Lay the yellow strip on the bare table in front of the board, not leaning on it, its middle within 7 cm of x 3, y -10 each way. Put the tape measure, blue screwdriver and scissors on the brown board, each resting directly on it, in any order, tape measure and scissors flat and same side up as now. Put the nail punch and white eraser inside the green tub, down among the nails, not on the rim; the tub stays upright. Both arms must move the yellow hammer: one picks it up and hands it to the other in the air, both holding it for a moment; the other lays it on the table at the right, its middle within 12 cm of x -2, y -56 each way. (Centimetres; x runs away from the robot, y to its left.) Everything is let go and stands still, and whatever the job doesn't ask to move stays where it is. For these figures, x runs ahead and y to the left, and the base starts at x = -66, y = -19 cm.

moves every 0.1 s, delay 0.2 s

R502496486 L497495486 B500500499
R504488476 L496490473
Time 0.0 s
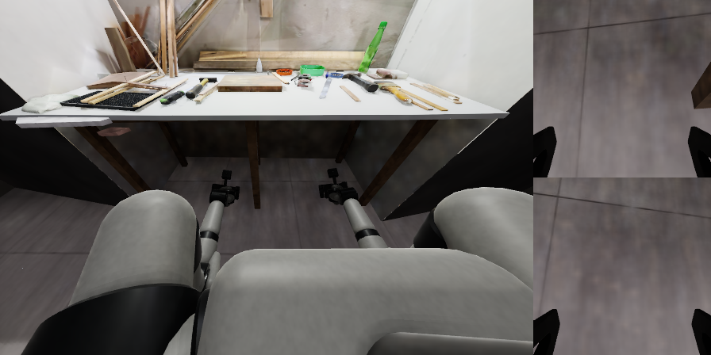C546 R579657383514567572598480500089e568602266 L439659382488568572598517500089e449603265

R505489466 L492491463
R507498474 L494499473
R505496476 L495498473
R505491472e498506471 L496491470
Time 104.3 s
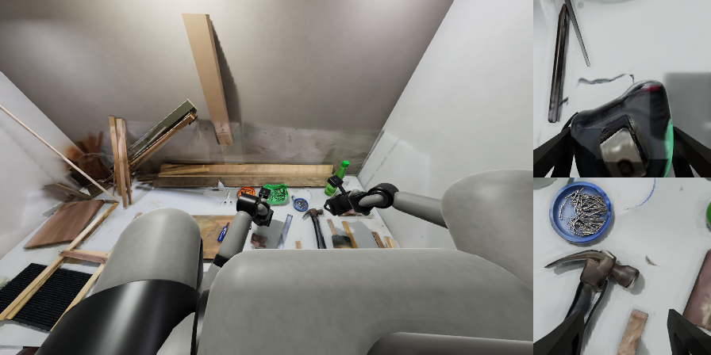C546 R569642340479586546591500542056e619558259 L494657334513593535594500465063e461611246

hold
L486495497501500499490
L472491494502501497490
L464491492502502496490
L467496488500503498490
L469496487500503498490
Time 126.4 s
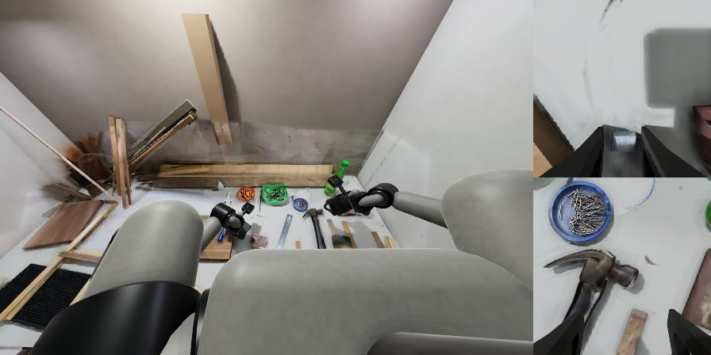C546 R569642340479586546591500542056e619558259 L472671324511597521586501449024e432596249

hold
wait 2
L499500499499500500495
L499499499499500501495
L499499499499500501476
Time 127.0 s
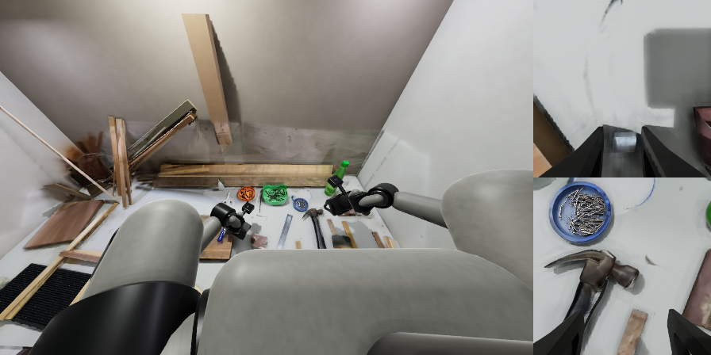C546 R569642340479586546591500542056e619558259 L472671324512597521586501449024e432596249

L499499500500500501479
L499499499500500501486
L499499499500500501486
L499499500500500501486
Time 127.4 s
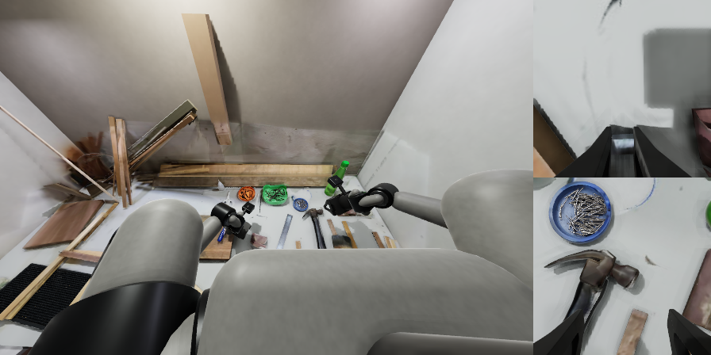C546 R569642340479586546591500542056e619558259 L472671324512597521586500449014e432596249

L499486500
L499474499
L500466500
L497468499
L499482496
L500494497
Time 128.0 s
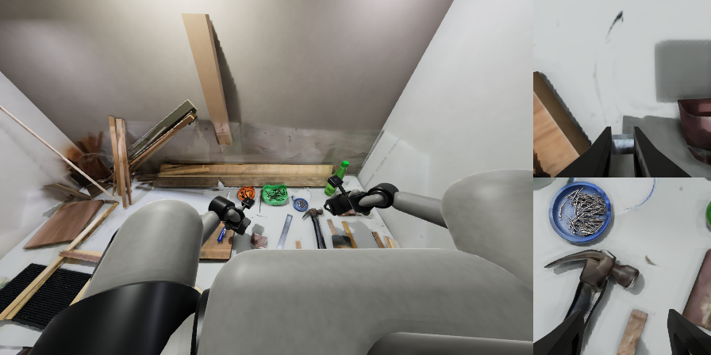C546 R569642340479586546591500542056e619558259 L473661325511597521586501448014e431596249

L499500496
L499500497
L499500497
L499500497
L499499498
hold
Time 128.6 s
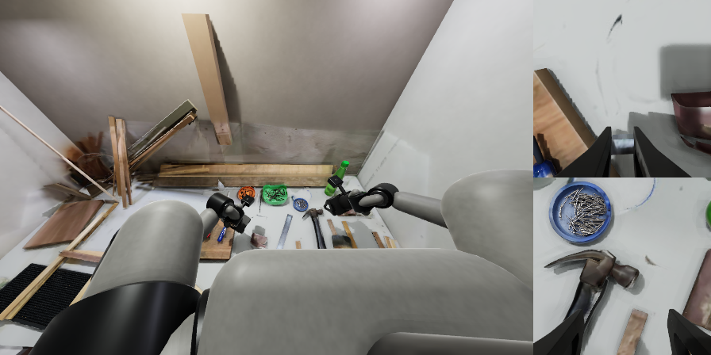C546 R569642340479586546591500542056e619558259 L473658325511597521586501448014e431596249

hold
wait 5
L511498510500502498490
L522497521501505497490
L528494528502507496490
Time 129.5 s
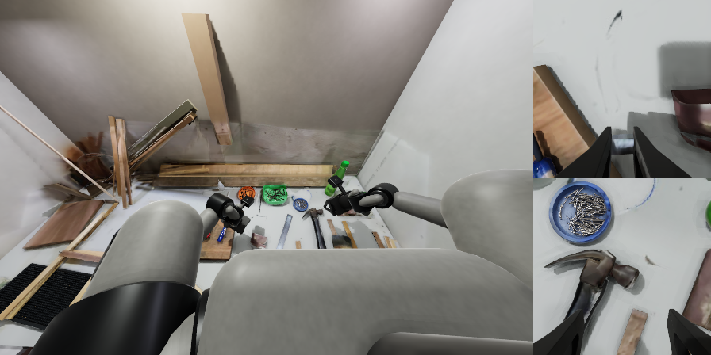C546 R569642340479586546591500542056e619558259 L472659324511597520586501448014e431595250

L527490534504507496490
L526491534505506497490
L527492531504506496490
L529492530504507496490
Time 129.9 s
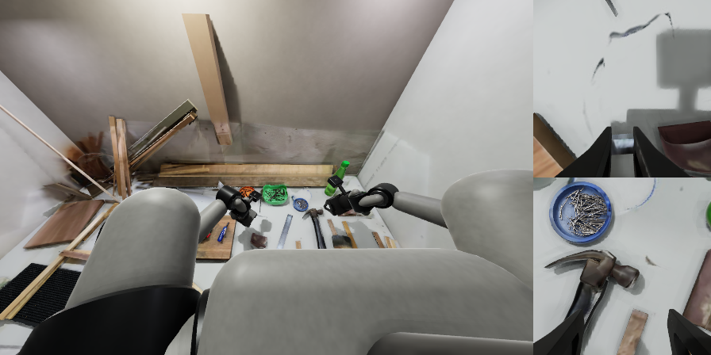C546 R569642340479586546591500542056e619558259 L481659332516597519581499442014e433593260

L528492531504507497490
L529491530504506497490
L530491530504507497490
L531491531505507497490e513485529
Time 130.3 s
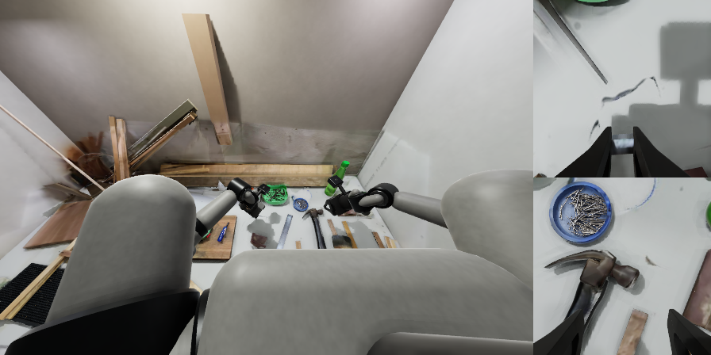C546 R569642340479586546591500542056e619558259 L490658342521596521576498436014e437591270

L529491529505507497490
L528489530505507496490
L531491530504508496490
L530492528504507497490
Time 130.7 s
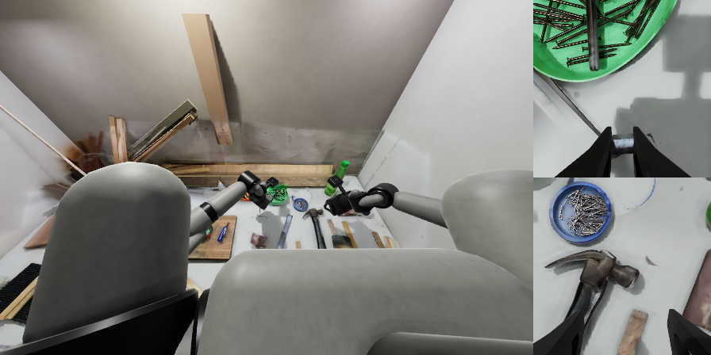C546 R569642340479586546591500542056e619558259 L500657353526594524571498430014e443587280

L532492528505507497490
L532493528505507497490
L530495525504507497490
L522503517503506498490
